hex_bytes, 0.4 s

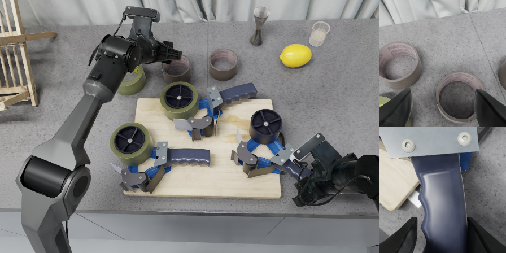R 218 665 211, -22 94 27, 81 2 58, 42. L -123 580 544, 18 70 69, 97 1 -26, 59. Camera 722, -6 88 47, 100 7 0

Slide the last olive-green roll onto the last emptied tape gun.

800800800800800800C0573B5EE76687C75E77C881
